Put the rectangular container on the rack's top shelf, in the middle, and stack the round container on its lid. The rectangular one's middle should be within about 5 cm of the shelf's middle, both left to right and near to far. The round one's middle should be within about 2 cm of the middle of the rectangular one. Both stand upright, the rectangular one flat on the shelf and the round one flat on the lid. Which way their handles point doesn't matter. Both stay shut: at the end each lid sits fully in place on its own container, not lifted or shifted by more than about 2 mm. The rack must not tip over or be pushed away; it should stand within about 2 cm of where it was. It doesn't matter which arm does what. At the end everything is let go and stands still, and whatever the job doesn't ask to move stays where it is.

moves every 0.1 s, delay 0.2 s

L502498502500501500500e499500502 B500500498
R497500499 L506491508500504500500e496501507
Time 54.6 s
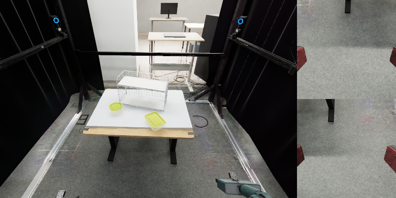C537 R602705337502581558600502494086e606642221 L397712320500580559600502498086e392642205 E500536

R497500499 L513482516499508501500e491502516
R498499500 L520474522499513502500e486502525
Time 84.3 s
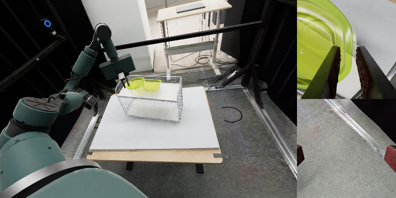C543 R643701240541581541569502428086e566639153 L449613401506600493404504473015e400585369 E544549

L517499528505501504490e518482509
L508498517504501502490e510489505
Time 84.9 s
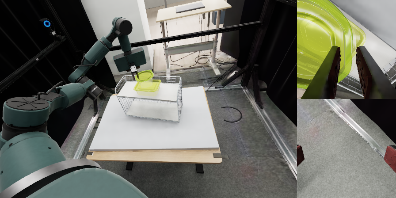C543 R643701240541581541569502428086e566639153 L459614415499600500404499473015e409576374 E544549

hold
L500503501
L500505501
L500504500
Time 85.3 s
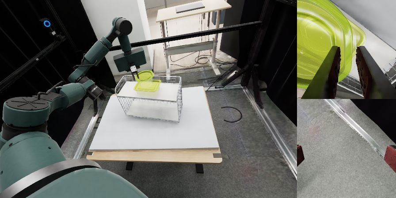C543 R643701240541581541569502428086e566639153 L459614415499600500404499473015e409576374 E544549

L500504500
L500505500
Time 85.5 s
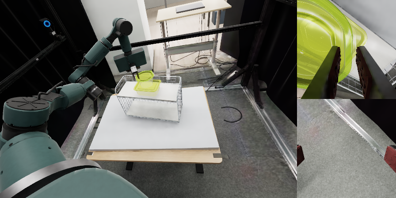C543 R643701240541581541569502428086e566639153 L459615415500600500404500473015e409576374 E544549

L500503500e504507498
L499502500e505507498
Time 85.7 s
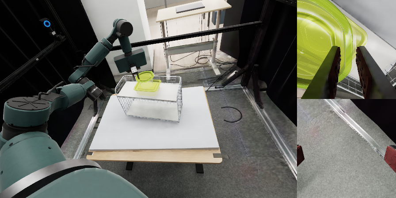C543 R643701240541581541569502428086e566639153 L459616415499600500404499473015e409577374 E544549

L500503500
L500502500500500500514
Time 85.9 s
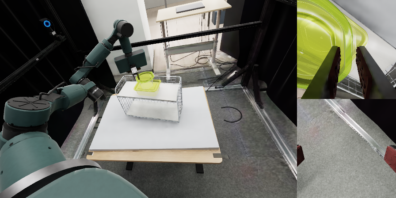C543 R643701240541581541569502428086e566639153 L459616415499600500404499473015e410579373 E544549

L500500500500500500508
hold
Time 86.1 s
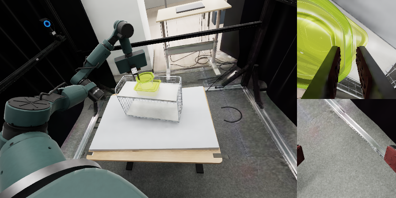C543 R643701240541581541569502428086e566639153 L459617415499600500404499473021e410579373 E544549

hold
hold
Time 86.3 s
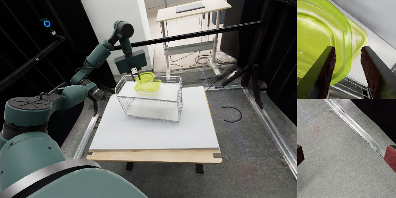C543 R643701240541581541569502428086e566639153 L459617415499600500404499473023e410579373 E544549

hold
hold
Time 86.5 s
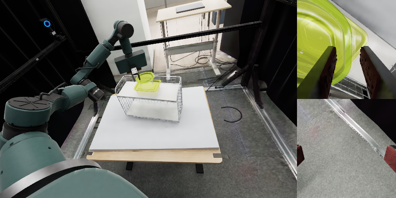C543 R643701240541581541569502428086e566639153 L459617415499600500404499473023e410579373 E544549

L500498500500500500504
L500496500
L500492500500500500519
L500489500500500500518
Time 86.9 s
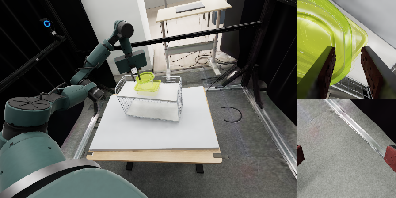C543 R643701240541581541569502428086e566639153 L459616415499600500404499473026e410579373 E544549

L500493500500500500505
Le504503499
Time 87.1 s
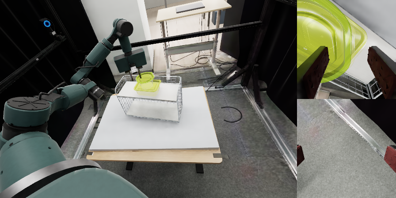C543 R643701240541581541569502428086e566639153 L459614416499600501404499473044e411578374 E544549

Le504504499
hold
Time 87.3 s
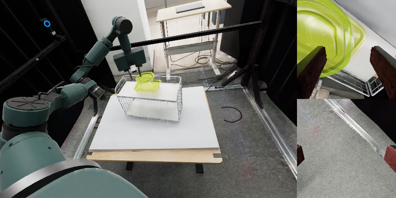C543 R643701240541581541569502428086e566639153 L459613415499600500404499474044e411578374 E544549

hold
hold
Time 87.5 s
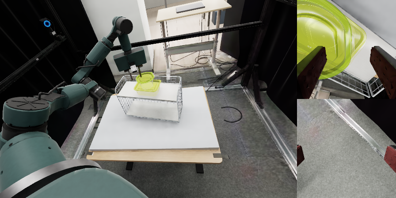C543 R643701240541581541569502428086e566639153 L459613415499600500404500474044e412578374 E544549

L498500497e497502499
L491499489499499498500e487505497
L482497478498498497500e475508494
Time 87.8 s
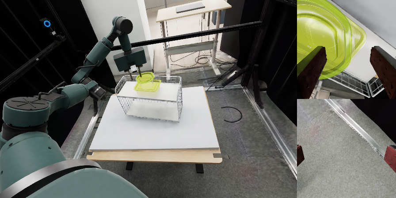C543 R643701240541581541569502428086e566639153 L459613415499600500403499474044e411579373 E544549

L474496470498498498500e466509491
L469494464e462507489
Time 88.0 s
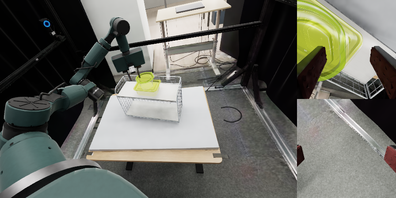C543 R643701240541581541569502428086e566639153 L456613412501600500404501473044e408580373 E544549

L467492462500500501500e462504488
L469493465501501503500e467501488
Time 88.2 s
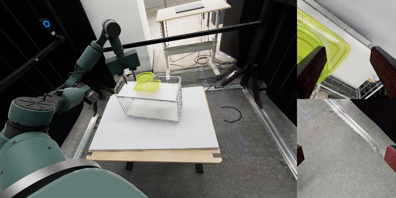C543 R643701240541581541569502428086e566639154 L451611405503600499404502472044e400581371 E544549

L474494471502502503500e474498490
L484496481501502502500e484498494
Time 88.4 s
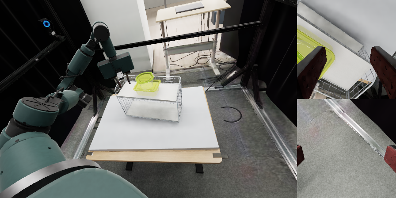C543 R643701240541581541569502428086e566639154 L444609397502600499404502472044e393582368 E544549

L494499493e495499498
hold
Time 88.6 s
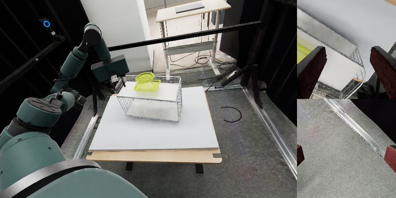C543 R643701241541581541569502428086e567639154 L438608391500600500403500474044e387581366 E544549

hold
hold
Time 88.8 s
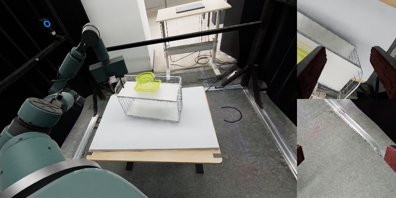C543 R643701240541581541569502428086e566639154 L438608390500600500403500474044e387581366 E544549

hold
hold
